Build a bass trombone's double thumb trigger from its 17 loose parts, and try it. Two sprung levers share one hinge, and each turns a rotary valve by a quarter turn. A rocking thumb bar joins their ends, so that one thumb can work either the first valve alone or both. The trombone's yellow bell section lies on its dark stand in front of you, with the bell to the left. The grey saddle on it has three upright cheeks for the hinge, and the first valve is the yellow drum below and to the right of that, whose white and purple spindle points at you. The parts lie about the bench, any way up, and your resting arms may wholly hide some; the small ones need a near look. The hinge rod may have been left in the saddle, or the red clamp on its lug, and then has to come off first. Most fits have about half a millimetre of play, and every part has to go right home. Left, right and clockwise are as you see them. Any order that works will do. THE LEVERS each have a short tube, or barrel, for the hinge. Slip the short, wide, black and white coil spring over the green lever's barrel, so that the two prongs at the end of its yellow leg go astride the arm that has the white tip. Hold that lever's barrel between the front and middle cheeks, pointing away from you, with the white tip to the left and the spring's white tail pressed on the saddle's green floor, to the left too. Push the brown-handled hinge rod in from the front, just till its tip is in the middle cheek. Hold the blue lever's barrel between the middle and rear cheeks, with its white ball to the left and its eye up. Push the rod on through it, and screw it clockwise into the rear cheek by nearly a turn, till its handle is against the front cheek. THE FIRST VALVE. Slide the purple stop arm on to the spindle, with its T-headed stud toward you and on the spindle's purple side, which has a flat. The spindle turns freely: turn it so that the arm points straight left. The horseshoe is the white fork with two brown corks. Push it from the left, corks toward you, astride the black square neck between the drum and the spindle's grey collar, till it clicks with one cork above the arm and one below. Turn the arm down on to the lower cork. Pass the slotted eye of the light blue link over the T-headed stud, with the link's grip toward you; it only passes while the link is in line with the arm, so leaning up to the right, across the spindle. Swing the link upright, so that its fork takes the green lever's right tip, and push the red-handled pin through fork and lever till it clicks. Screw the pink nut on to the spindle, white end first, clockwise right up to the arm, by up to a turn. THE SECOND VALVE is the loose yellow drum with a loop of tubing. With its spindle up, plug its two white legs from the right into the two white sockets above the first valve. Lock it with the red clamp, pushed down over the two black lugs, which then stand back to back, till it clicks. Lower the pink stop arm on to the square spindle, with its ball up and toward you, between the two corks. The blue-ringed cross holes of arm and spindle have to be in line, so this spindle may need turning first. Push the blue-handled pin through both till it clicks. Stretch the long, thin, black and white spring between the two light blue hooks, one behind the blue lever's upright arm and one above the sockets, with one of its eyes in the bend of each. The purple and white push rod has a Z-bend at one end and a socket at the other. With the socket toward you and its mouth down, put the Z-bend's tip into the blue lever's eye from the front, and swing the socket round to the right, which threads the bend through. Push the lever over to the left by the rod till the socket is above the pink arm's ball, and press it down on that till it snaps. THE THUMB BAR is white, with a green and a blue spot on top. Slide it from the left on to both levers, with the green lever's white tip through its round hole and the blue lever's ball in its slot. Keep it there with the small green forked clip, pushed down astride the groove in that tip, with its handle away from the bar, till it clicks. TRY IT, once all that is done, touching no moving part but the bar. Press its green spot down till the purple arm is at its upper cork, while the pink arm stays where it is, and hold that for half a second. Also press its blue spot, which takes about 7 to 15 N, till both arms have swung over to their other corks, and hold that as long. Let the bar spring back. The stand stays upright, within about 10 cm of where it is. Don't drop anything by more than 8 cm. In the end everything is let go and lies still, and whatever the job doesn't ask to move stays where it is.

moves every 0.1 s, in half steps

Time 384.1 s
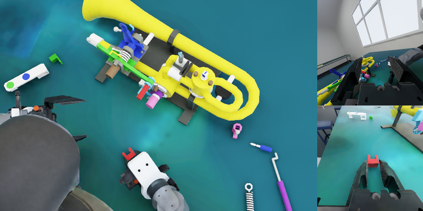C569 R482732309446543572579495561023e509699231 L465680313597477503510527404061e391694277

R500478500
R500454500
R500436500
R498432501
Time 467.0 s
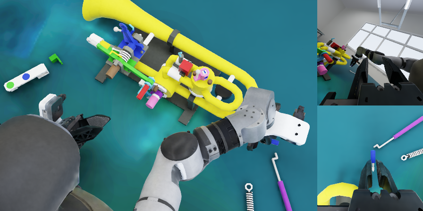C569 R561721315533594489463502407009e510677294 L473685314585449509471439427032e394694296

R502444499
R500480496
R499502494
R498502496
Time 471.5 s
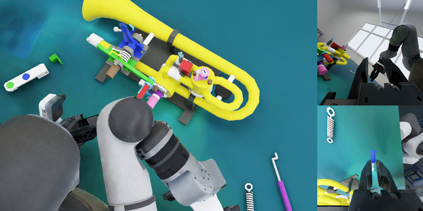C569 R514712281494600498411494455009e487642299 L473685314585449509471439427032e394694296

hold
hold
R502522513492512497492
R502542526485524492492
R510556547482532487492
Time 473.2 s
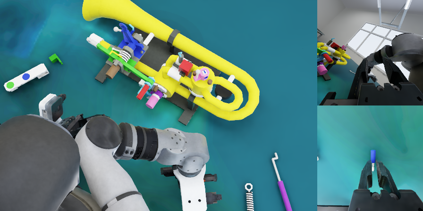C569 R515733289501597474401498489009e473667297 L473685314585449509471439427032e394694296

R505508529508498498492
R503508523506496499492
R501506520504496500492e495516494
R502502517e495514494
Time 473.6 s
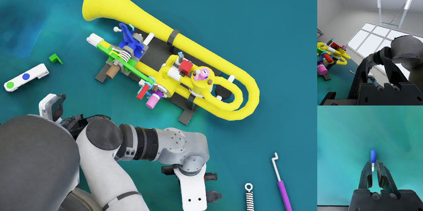C569 R515735289501597474401499490009e473669297 L473685314585449509471439427032e394694296

R501498520506496499492
R502496521506498499492
R500498518504498500492
R500500513
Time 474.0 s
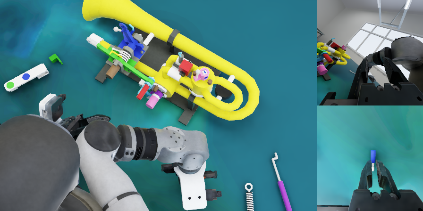C569 R515735291502597476401499489009e473670297 L473685314585449509471439427032e394694296

R500500509
R500500504
hold
hold
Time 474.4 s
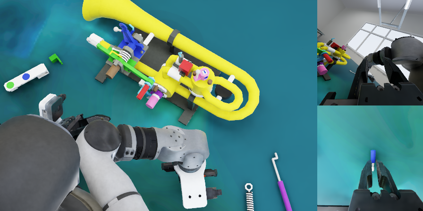C569 R515735292502597477401499489009e473670297 L473685314585449509471439427032e394694296

hold
R500504500
R500510500
R500510500
R502506499
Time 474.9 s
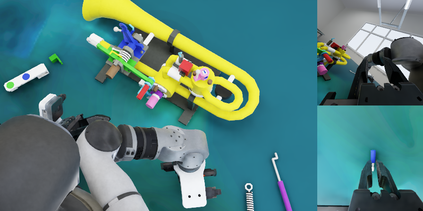C569 R515736292501597477401498488009e473671297 L473685314585449509471439427032e394694296

Re497510495
Re496510496
hold
hold
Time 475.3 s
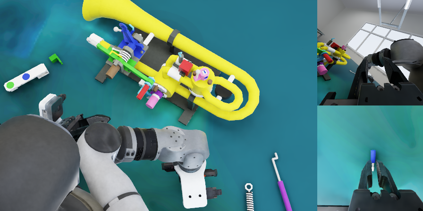C569 R516736292502597477401499489009e473672296 L473685314585449509471439427032e394694296

hold
R499500498500500500515
R499500498500498500515
R499500498500500500511
hold
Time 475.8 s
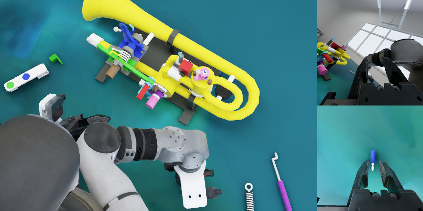C569 R515736292502597477401499488022e473672296 L473685314585449509471439427032e394694296

hold
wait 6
R498492501490500503500
R499482503479502506500
R501476502470500506500
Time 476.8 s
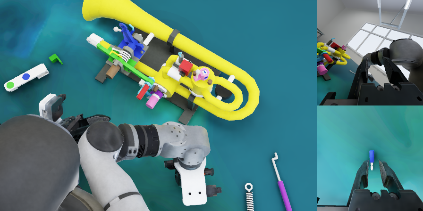C569 R515735292498596470401496491022e475671297 L473685314585449509471439427032e394694296

R502472504467500505500
R502472504467500505500
R502472504467500505500
R503480501477498503500
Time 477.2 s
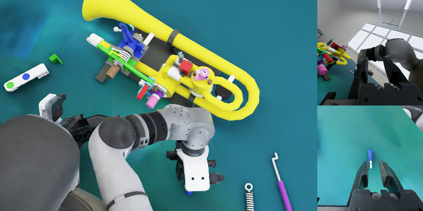C569 R515731292493588454401489494022e479671299 L473685314585449509471439427032e394694296

R504488503488496499500e512492505
R505494502
R503496501
R503496501
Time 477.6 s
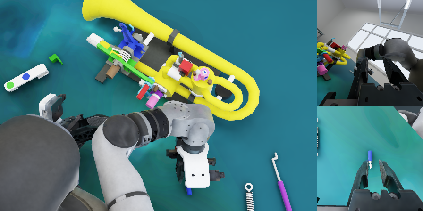C569 R514730292493587451401489494022e481670299 L473685314585449509471439427032e394694296

R504496503
R503498501
hold
hold
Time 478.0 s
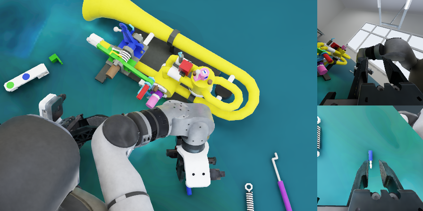C569 R515730292494587450401489493022e481670299 L473685314585449509471439427032e394694296

hold
R523494479492502488518 L491502496513502498500
R544488458483504479518 L483502493526506498500
R546488454482506478510 L483504493529504499500
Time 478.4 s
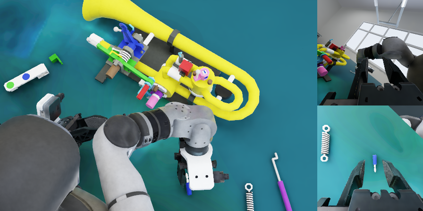C569 R519729289500584446400496494039e481671299 L472685313585447503469445423032e394693296

R551486450480506474500 L482502491533504499500
R555484445478506473500 L479502488537504497500
R549484451479506477500 L482502491532504497500
R551484450480506474500 L482502491532504497500
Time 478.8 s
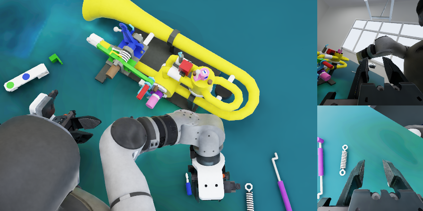C569 R527727280509577436400509497040e484673299 L469686311584446491466460415032e394692297

R555484445477504471500 L479502490537506497500
R548484453480504474500 L482504491533504499500
R551482454480504474500e526512498 L480504492533504499500
R555482448479504472500e531516496 L479504490536504500500
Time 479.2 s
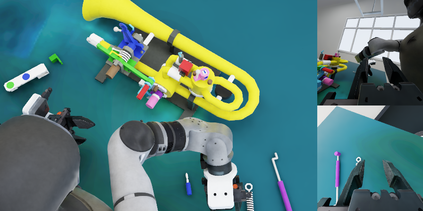C569 R537724272519566428403525497040e488677298 L465686309583448479462477410032e394692298

R545486451479504477500 L481504494533502499500
R543482452477502476500 L479506495535498498500
R551474450474502471500 L477506494538494496500
R542478459479502477500 L480506496530494498500
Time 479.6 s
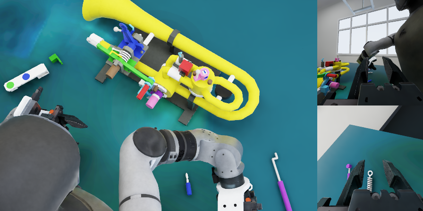C569 R544721263526553419408538495040e493681297 L462687307582452469463496407032e393691297

R539470462479500475500 L479510499528484497500
R541462457472498471500 L478512500530476496500
R542452450465496466500 L477514503529464495500
R539446453465494466500 L480512505525460492500
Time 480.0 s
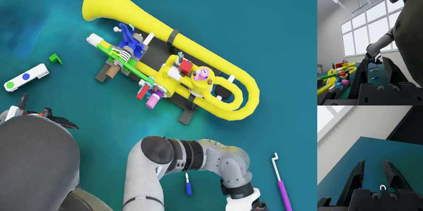C569 R551716256535534412415551486040e496685294 L458689307585454475477511403032e392692294

R534440456463492467500 L482510509518456491500
R530438458463492467500 L483510511516456492500
R525436461462490470500 L484508513512454492500
R524434463464490469500 L484504513508454494500
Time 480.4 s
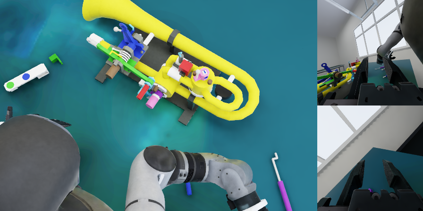C569 R557706249544507411427560468040e497690290 L455690309587451496505518402032e392695286

R519432462464490469500 L482500513503454496500
R518434460464492469500 L482496513501456497500
R516434461464492469500 L482490513496456497500e506504428
R517436462464492469500 L482484513495456498500e509502424
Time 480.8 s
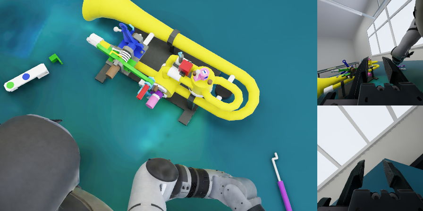C569 R561694243550478416441563449040e499695285 L451689311583448521534516407032e393696275

R515438468467488470500 L482482518489458501500
R514440470468486471500 L483480520490460503500
R510442479469484473500 L481478521486460503500
R508440485467482474500 L479476521483460506500
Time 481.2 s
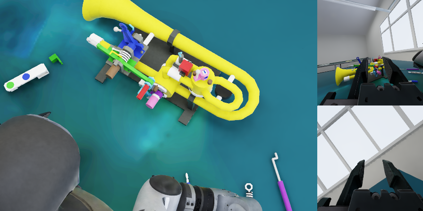C569 R564686240553457427455559433040e501700279 L448686315576451544554510417032e394694264

R505442493468478476500 L475472526478466513500
R505444497469476478500 L471468530475472521500
R504448504470474479500 L470466533474488529500
R502450508470472481500 L469466536473498531500
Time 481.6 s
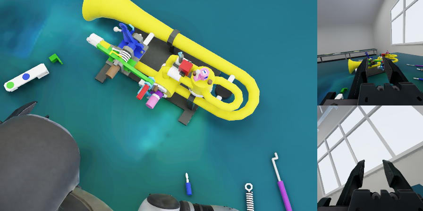C569 R567676242557435450477545414040e500704270 L442681320573472562566507425032e387680258

R500452513472470485500 L467474541472504530500
R499452516473470487500 L466480544474506529500
R499454521472468489500 L472498547478514527500
R497458521472468489500 L477510547479520526500
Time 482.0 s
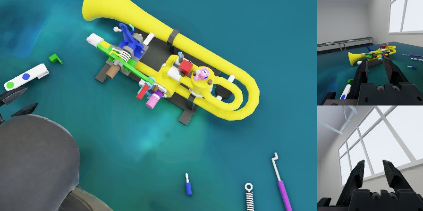C569 R568669246561425473496531405040e499707263 L439680325581495559559506420032e380663265

R497458521472468489500 L478524549481524525500
R496460522474468488500 L478534549481526525500
R494466523475466490500 L476538550481526525500
R494470523475466490500 L476538550481524525500
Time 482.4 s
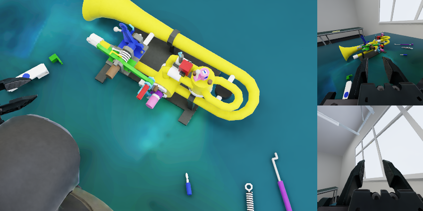C569 R568663254560420504522511403040e499708254 L437687333591517538538503408032e379656280

R492476524475466490500 L477536552481524525500
R491482527476466492500 L477536552481526525500
R489492528477466494500 L479522538488514517500
R488498529479466493500 L479510524495500507500
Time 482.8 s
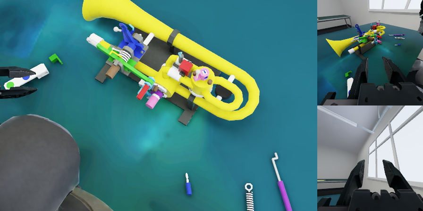C569 R567662263552421531545495411040e501707247 L436692338592532520522498403032e382654292

R486510530479466493500 L484500513500494500500
R487522531479466495500 L490498512502494499500
R485532532479464495500 L494494510
R481538534481464494500 L495494512
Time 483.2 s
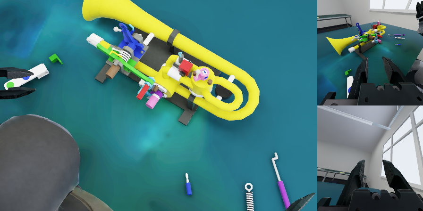C569 R564667274538426555567481428040e504706244 L435693339592532521523497403032e381654292

R481544534482464496500e515496504 L496494509
R482546536482466496500e519496511 L496496506
R483546533480466496500
R485548532480468496500
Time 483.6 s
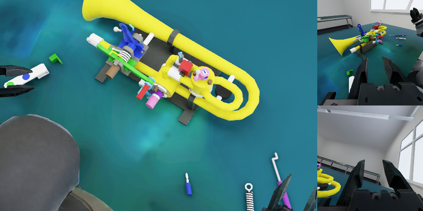C569 R560676284520434572582472451040e507705246 L434692339592532522524498403032e381655292

R480552528478468500500
R479554524476470501500
R473554513471476505500
R471554505468480507500
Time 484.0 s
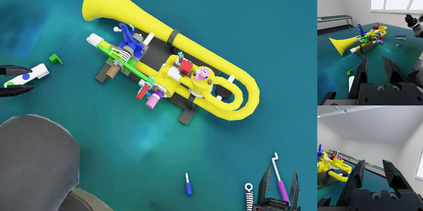C569 R554687291505447585591468474040e509704245 L434692339592532523524498403032e381655292

R463556498462486510500
R461554493460490509500
R460548482460496509500
R461544479460498509500
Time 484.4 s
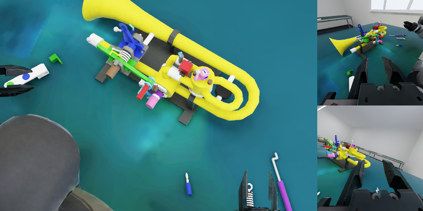C569 R546699292500472596595471491040e504704237 L434692339592532523524498403032e381655292

R459542476461500511500e458482429
R461540475459502512500e458478434
R461540475458502510500
R462538474460502509500
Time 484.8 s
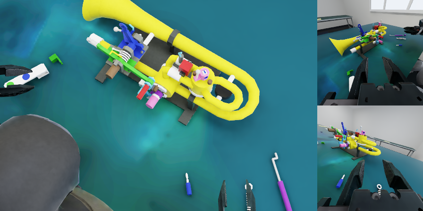C569 R536708289498498600598479501040e496701226 L434692339592532523525498403032e381655292

R464542473458502510500
R463542471458502510500
R463544471456502511500
R463544471455502509500
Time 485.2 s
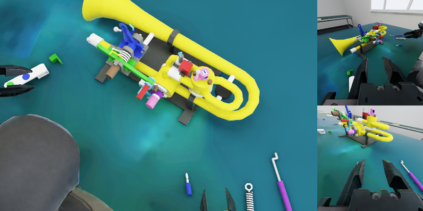C569 R527718286495524597599489508040e491696220 L434692339592532523525498403032e381655292

R482524478471504505500
R485522479475504504500
R486524476475506504500
R482526473470504504500
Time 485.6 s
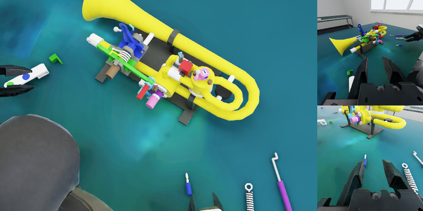C569 R522724285492540591599495511040e489694217 L434692339592532523525498403032e381655292

R495512480480506501500
R497510481485504501500e488494495
R499510480485506501500e487494496
R498510479485506501500
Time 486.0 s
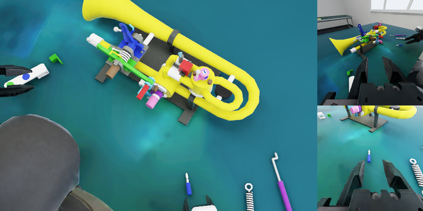C569 R519727284490548587599499512040e488693217 L434692339592532523525498403032e381655292

R499506480487504500500
R501506479488504499500
R504506480488504499500
R504504480488506499500
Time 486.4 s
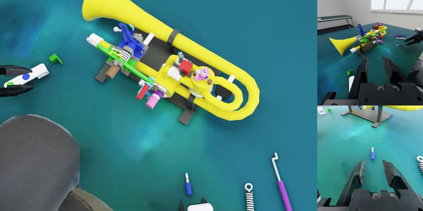C569 R517729283488553584599502513040e487693216 L434692339592532523525498403032e381655292

R504504480488506499500
R506502481490506498500
R509498482495506498500
R512496483496506497500
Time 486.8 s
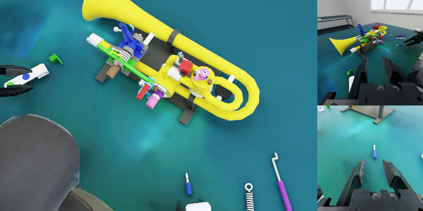C569 R516731283488556582599503513040e487693216 L434692339592532523525498403032e381655292

R513494485498506496500
R513494485498506496500
R514494484498506496500
R513494489
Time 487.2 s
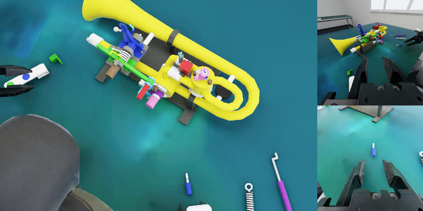C569 R516731282489557582599503511040e487692215 L434692339592532523525498403032e381655292

R506494495
R503496496
hold
hold
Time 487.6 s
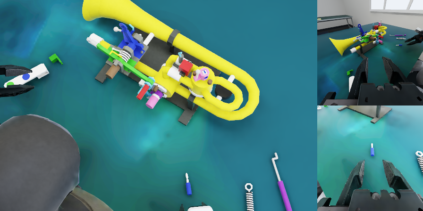C569 R517730281491556582599501510040e487692215 L434692339592532523525498403032e381655292

hold
hold
R498512514500500500485
R496522529500498500485
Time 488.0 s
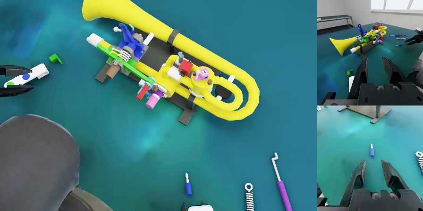C569 R517730283491555583599502510030e487692216 L434692339592532523525498403032e381655292

R493530535500498500492
R492532529
R494528523
R496524522
